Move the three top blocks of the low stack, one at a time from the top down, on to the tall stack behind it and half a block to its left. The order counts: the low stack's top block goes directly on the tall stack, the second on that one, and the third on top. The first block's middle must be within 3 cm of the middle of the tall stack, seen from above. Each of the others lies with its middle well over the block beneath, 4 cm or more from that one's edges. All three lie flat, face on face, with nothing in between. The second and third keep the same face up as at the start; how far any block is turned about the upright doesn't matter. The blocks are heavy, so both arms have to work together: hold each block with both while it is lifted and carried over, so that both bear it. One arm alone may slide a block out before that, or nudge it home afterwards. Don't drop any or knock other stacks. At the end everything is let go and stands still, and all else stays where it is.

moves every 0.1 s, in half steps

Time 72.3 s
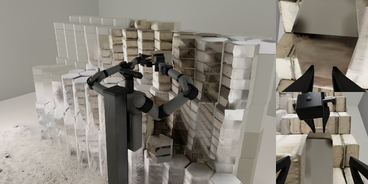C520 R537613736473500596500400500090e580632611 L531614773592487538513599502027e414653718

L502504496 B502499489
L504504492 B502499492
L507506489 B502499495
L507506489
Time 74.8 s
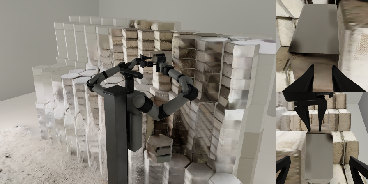C520 R539613736475500597500400501090e580632609 L532617765597494524506600502027e414657718

L489484493498518504500
L494490492497518505500
L495486494498518507500
L499482498498512504500
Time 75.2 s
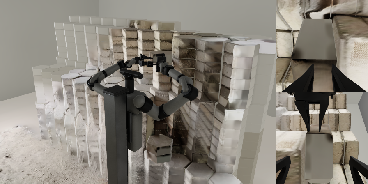C520 R539613736475500597500400501090e580632609 L532617761600500509500600500027e414656719

L501484504498506501500
L504492507
L503496516
L503494516
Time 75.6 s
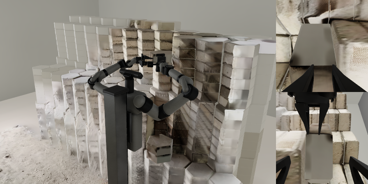C520 R539613736475500597500400501090e580632609 L534618760600502506498600500027e415654720

L504494517
L503494516499496496500
L506496516
L509500513
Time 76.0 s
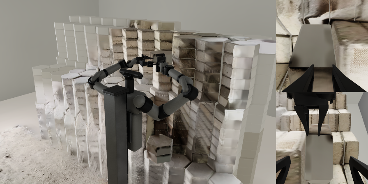C520 R539613736475500597500400501090e580632609 L534618760600500505500600500027e416653720

L512502511
L513504512
L516508510
L518510509
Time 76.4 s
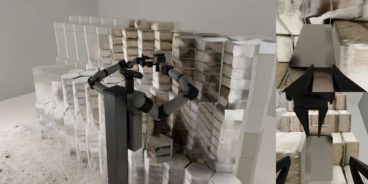C520 R538613736474500597500400501090e580632610 L535618760600498506502600500027e415653720

L522512508
L524512506
L525512505
L534520506500496506500e515480508
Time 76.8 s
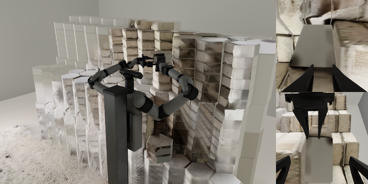C520 R538613736474500597500400501090e580632610 L535618759600497506503600500027e415653720

L531518503499496506500
L534528506499496506500e515482508 B501499494
L532524504498496504500
L538530508498494507500e516480510
